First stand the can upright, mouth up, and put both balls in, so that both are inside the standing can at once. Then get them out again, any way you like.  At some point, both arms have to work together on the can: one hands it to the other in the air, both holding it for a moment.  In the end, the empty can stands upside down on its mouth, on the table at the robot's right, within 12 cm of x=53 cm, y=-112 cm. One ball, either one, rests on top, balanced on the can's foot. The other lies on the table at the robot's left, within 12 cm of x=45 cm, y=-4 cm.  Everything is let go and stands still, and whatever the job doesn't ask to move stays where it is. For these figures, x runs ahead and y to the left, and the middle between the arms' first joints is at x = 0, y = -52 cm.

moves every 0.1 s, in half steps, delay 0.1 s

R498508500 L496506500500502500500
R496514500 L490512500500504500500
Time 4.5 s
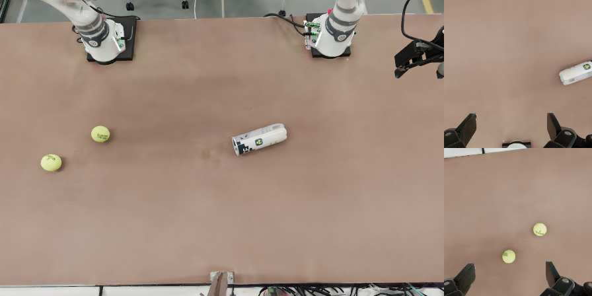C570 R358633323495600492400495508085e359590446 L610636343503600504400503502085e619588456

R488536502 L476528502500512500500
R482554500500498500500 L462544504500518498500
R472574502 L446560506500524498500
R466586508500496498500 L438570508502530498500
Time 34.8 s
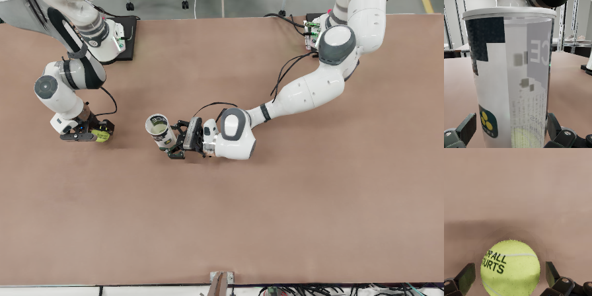C570 R369755358501600500400501497085e361597428 L436736347404519520520499598085e590681394

hold
hold
R500496502
R500496504
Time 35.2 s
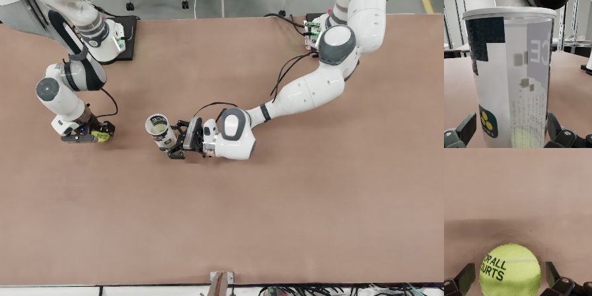C570 R369756357500600500400500497085e361598426 L436736347404519520520499598085e590681394

R500496504
R500496504
R500496504
R500496504
R500496504
R500496504500500500460
R500496504500500500460
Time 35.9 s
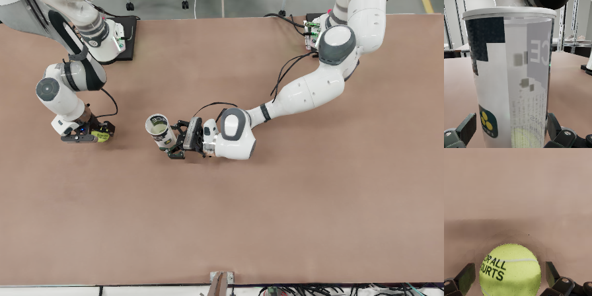C570 R369756357500600500400500498085e361598426 L436736347404519520520499598085e590681394

R500496504500500500460
R500496504500500500460
R500496504500500500460
R500496504500500500460
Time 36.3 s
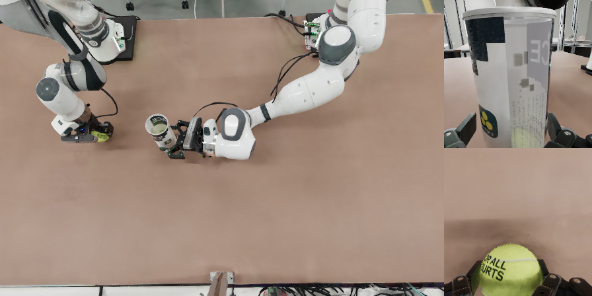C570 R369756357500600500400500498068e361598426 L436736347404519520520499598085e590681394

R500496504
R500496504
R500496504
hold
hold
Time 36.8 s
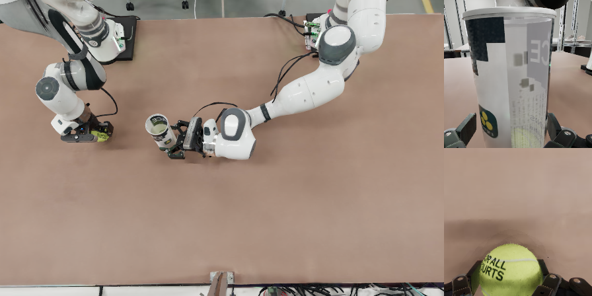C570 R369756357500600500400500498068e361598427 L436736347404519520520499598085e590681394

hold
R504494500
R506488498
R518468496
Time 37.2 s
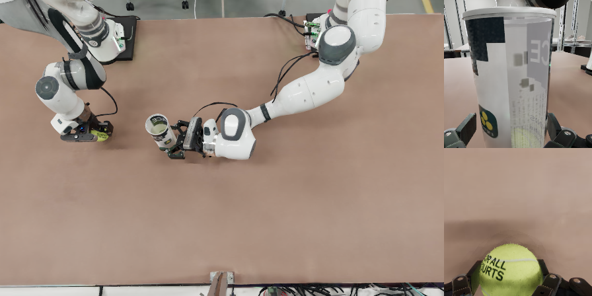C570 R369755357500600500400500498068e361598428 L436736347404519520520499598085e590681394

R526452496
R540432496
R548418496
R554410494
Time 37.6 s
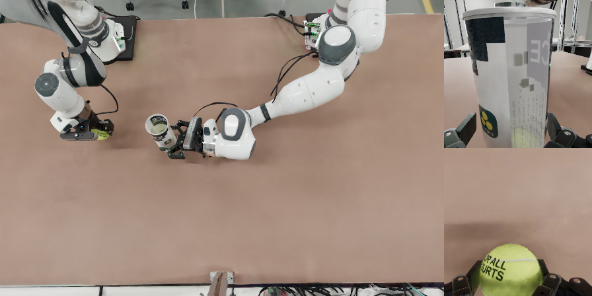C570 R372750357500600499400500497068e362595432 L436736347404519520520499598085e590681394

R556408492
R556410490
R558412486
R560414484
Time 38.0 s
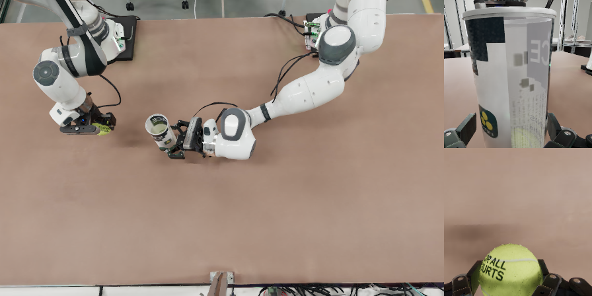C570 R380736357499600499400499497068e363591443 L436736347404519520520499598085e590681394

R562414482
R564414482
R568414484504500496490
R570414484504500494490
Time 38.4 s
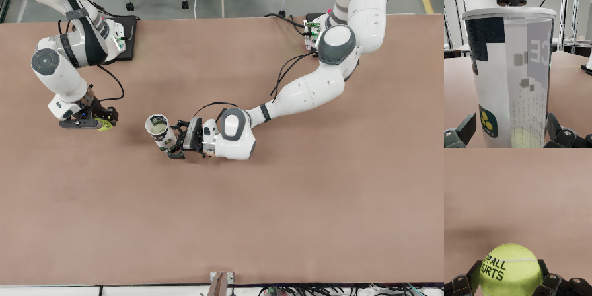C570 R386724356497600498400497497068e363589451 L436736347404519520520499598085e590681394

R572414484504500494490
R572414484504502494490
R574414485506502492490
R578416485506502492490
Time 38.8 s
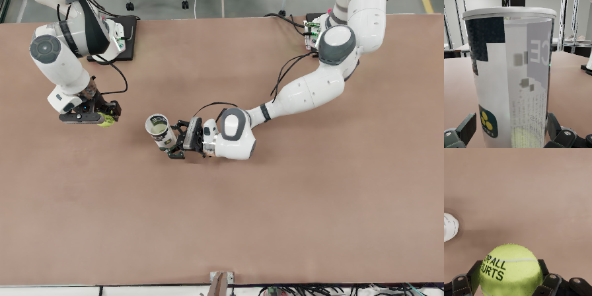C570 R394712354496600498400496497068e363589456 L436736347404519520520499598085e590681394

R580420485506502492490
R588434485506500492490
R598448485506500492490
R608466483506500492490
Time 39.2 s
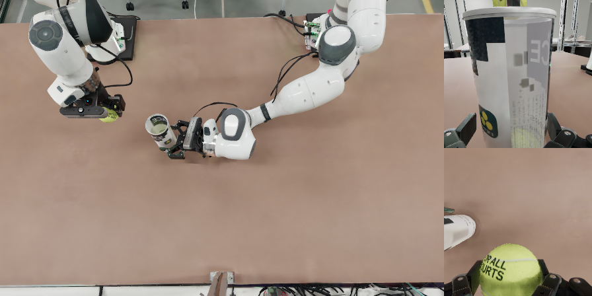C570 R402700353496600497400496497068e364588459 L436736347404519520520499598085e590681394

R618482481508500492490
R622496477508500492490
R626506473510500492490
R626510469510500492490
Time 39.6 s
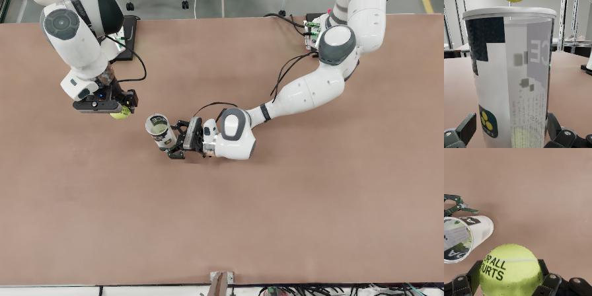C570 R415695353497600496400497497068e365589457 L436736347404519520520499598085e590681394

R624510465510500494490
R594510469510498494490
R584514469508498496490
R576516469508498498490
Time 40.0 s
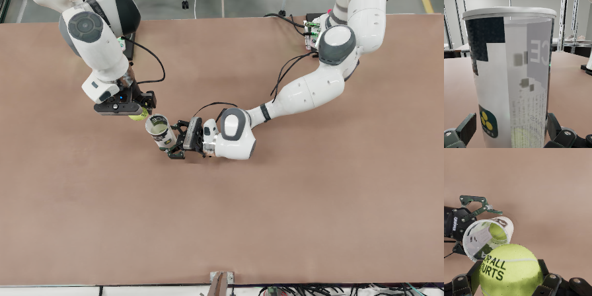C570 R429695352499600497400499498068e369590451 L436736347404519520520499598085e590681394

R562514472508498498490
R556524476508498498490
R548532478506498498490
R538530478
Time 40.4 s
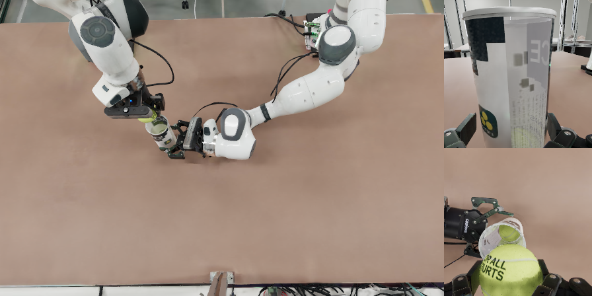C570 R435697350499600498400499498068e370591446 L436736347404519520520499598085e590681394

R532532480
R530532478
R528532476
R528532476
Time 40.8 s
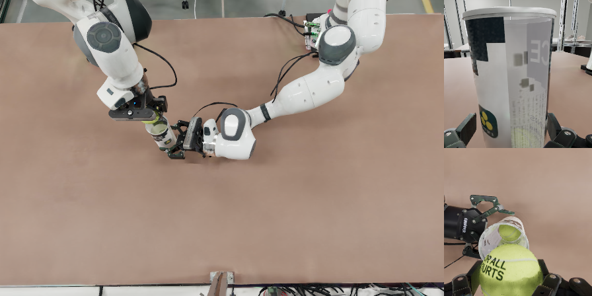C570 R436699351498600499400498498068e371592444 L436736347404519520520499598085e590681394

R528534478
R528536478
R526534480
R526530482
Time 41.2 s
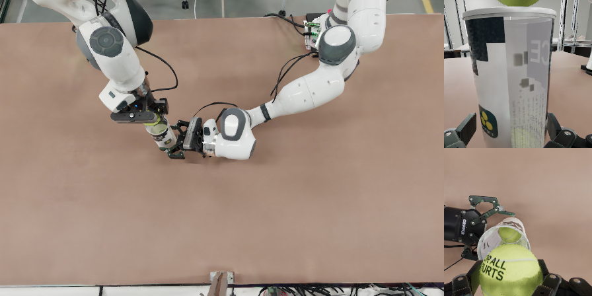C570 R436702350499600499400499498068e372593443 L436736347404519520520499598085e590681394

R524526482
R524522484
R524518484
R524518484
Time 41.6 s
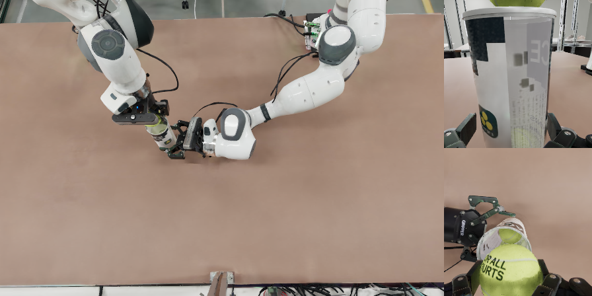C570 R437703350499600500400499498068e372593442 L436736347404519520520499598085e590681394

R522518484
R520516484
R516512486
R512504488
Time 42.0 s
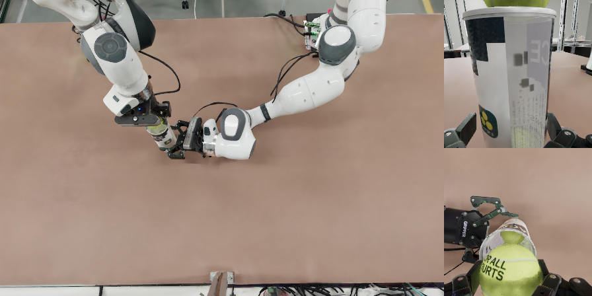C570 R438705349500600500400500497068e373594440 L436736347404519520520499598085e590681394

R506498492
R502494496
R498494502
R496494504
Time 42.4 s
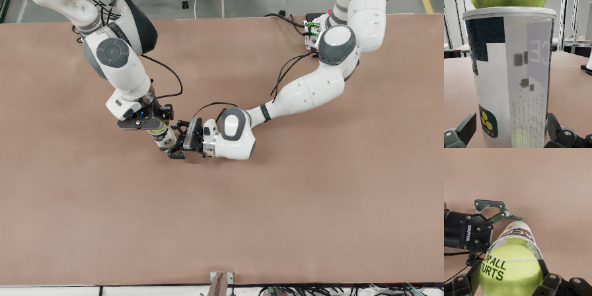C570 R440706347501600500400501497068e373595438 L436736347404519520520499598085e590681394

R494496506
R492498506
R492498506
R492498506
R492498506
R494498506
R494496504
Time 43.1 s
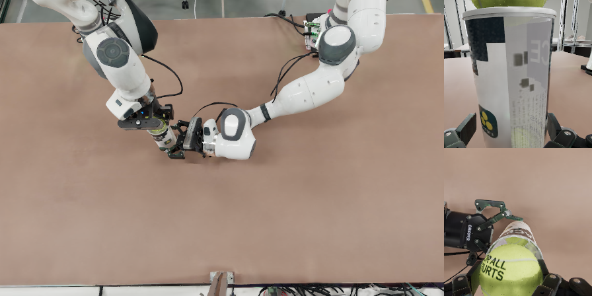C570 R440706347500600500400500497068e373595438 L436736347404519520520499598085e590681394

R494496504
R496496502500500502518
R496498502500500500518
R498500502500500500518
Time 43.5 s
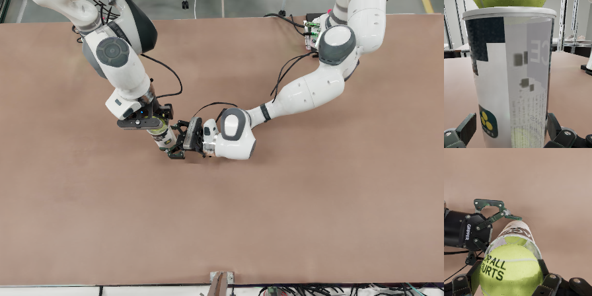C570 R440705347500600500400500497070e373594438 L436736347404519520520499598085e590681394

R500500502500500500512
R500502502
R500504502
R500504502
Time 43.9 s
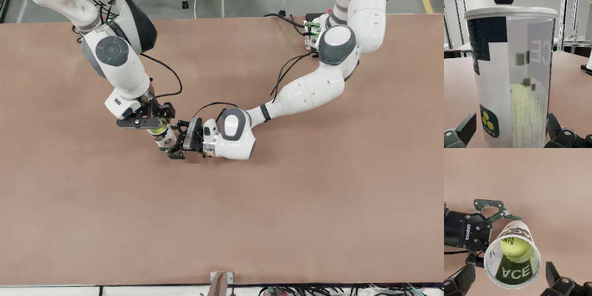C570 R440705347500600500400500497085e373594438 L436736347404519520520499598085e590681394

R500504502
hold
hold
hold
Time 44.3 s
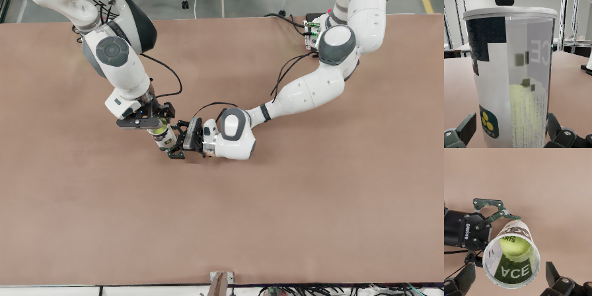C570 R439705348500600500400500497085e373594438 L436736347404519520520499598085e590681394

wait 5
L498498502
L496498504
L492498508
L490498510
L488498510e484482504
L488498510e482478506
L490498506
L492494500
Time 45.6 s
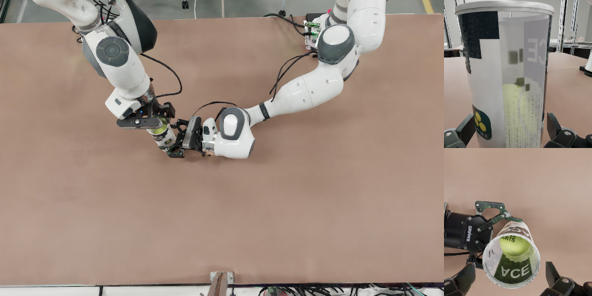C570 R439705348500600500400500497085e373594438 L435737348404518520520498598085e589680394

L494490496
L496492494
L496492494496500502460
L496494496496500500460
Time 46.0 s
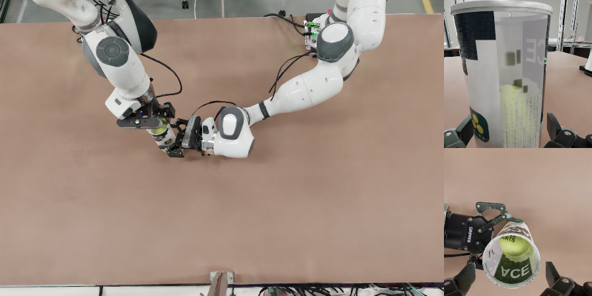C570 R439705348500600500400500497085e373594438 L435737349404519520520498598085e589679394

L494496496496500500460
L494498498498500500460
L496496498500498502460
L498498498500498502460
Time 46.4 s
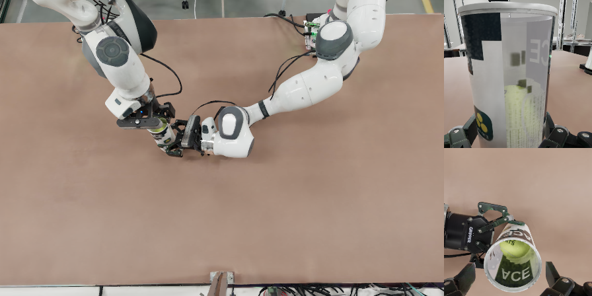C570 R440705348500600500400500497085e373594438 L435736349404520520521500598075e588677394

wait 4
R498498494 L500496498502498500490
R498494486 L500492500504498500490
R494484468 L502484504510498500490
R492474448 L502476508514500498490
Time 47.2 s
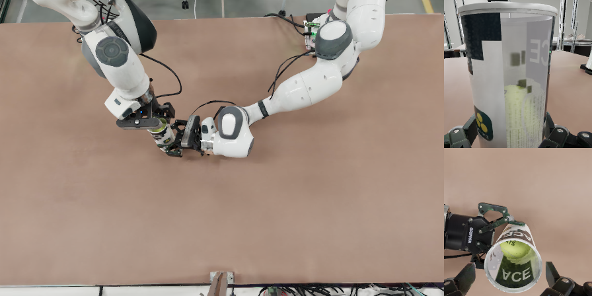C570 R439705347500600500400500497085e373594438 L434736349404519520520500598075e588677394

R488466428 L504470512520500496490e506464494
R487466416504500502500 L506464516522500494490e508454494
R487482412512506502460 L508468524526498490490
R489498412516512502460 L510476530528498486490
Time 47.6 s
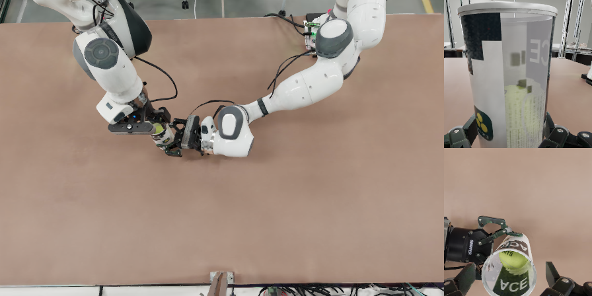C570 R437700339501600498400501499085e373595436 L434732348403517519518492598075e588675394

R493522414522518500460 L512490534532494482490
R495538418528524500473 L516502534534492478490
R500552430528528498488 L520510536538490478490
R506560438528528496500 L522510536538488476490
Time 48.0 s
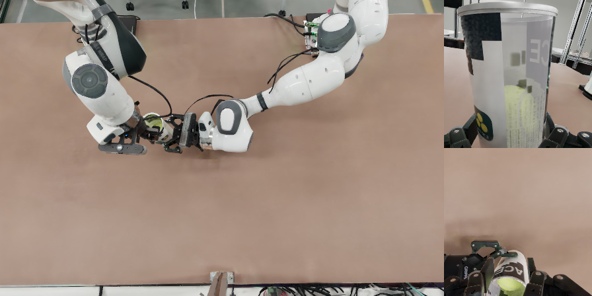C570 R433702328500600506400500507042e374601425 L433730351403519517513477596075e588671394

R514572458524524496500 L524510534538486476490
R518578474520518496500 L524508534538486476490
R520584490514512496500 L524508534538488476490
R522588500510510496500 L524508534540488478490
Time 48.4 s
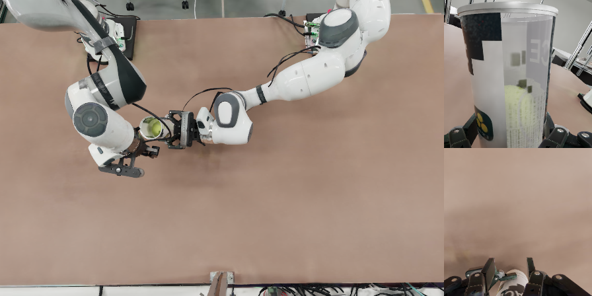C570 R432713322501599514401499516042e376609414 L434732354404524514502458591075e588667394

R522590502506508496500 L524508532538486478490
R520594504504506496500 L524508530538486476490
R516600508504506498500 L522508532538486476490
R514602510504506498500 L520506532538486476490
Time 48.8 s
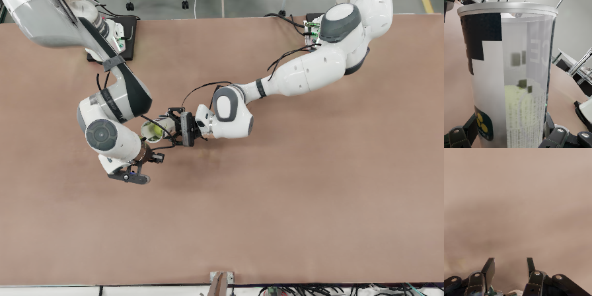C570 R433724321502599516402499517042e377614409 L435733357405529512493444582075e588664394

R510604510504506500500 L518508528538486476490
R510604508 L516508528538488474490
R508602508 L516512522538490474490
R508602508 L514512516536492472490
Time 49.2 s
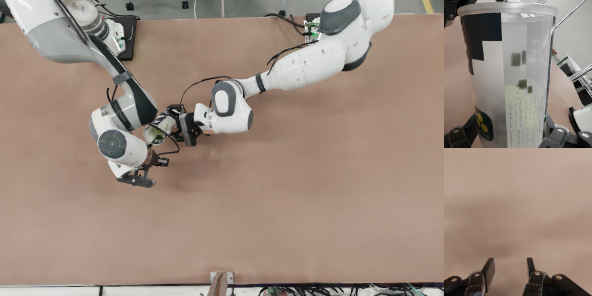C570 R434741323503598517402500518042e378619405 L436735360407536511480428567075e587658395

R506590506 L512510514536494472490
R504578506 L512510510538496474490
R502554502 L508508506538498474490
R502536500 L506508502536498474490
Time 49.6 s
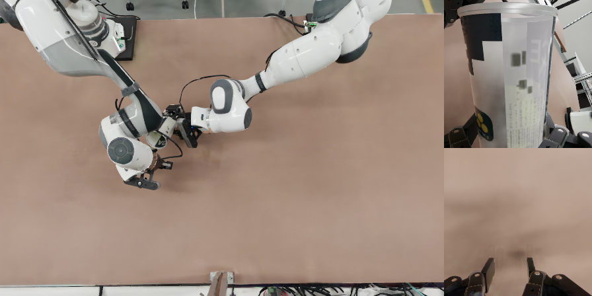C570 R435752324504598518402501519042e380625401 L437738362411543515470421553075e583653398

R502518500 L504512502536498474490
R502510498 L502514502534498474490
R502506498 L502518504534498474490
R502506498 L504520504536498472490
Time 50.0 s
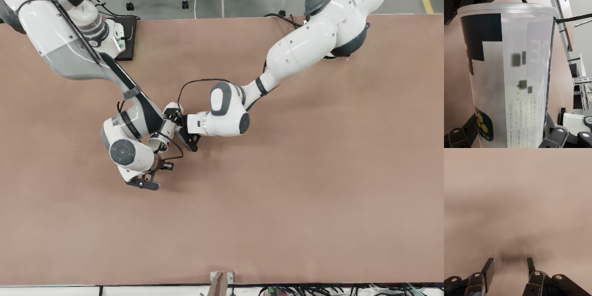C570 R435756324504598518402501519042e380626400 L438740362416549522459415534075e578650402

R500506498 L504520504536498472490
R500506498 L504520502536500472490
R502506498 L504516502536500476490
R502504498 L502516502538500478490
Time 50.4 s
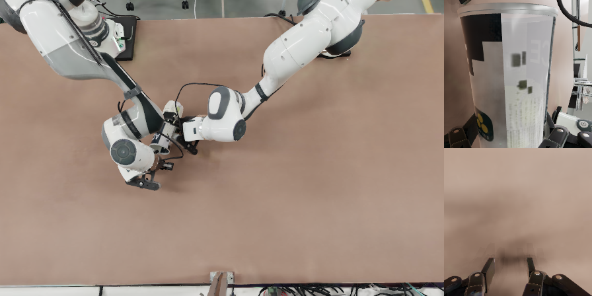C570 R434756324503598518402500519042e381626401 L438741363421553531450415517075e574651404

R504502498 L502516500538500482490
R502502496 L502518500540502484490
R500502496 L502518498538502486490
R500502496 L500520498538502486490
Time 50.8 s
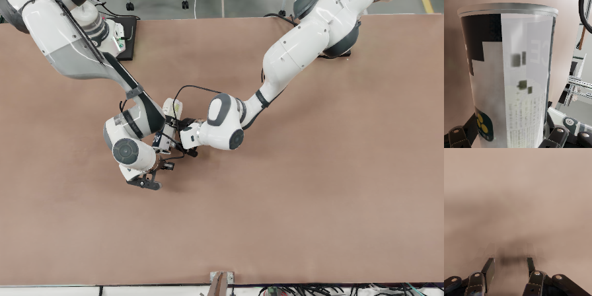C570 R435757324503598517402499520042e382626401 L439740364424550541445416500075e573655404

L500520496530502488490
L500522498524502488490
L500522498514502490490
L502522500506502490490
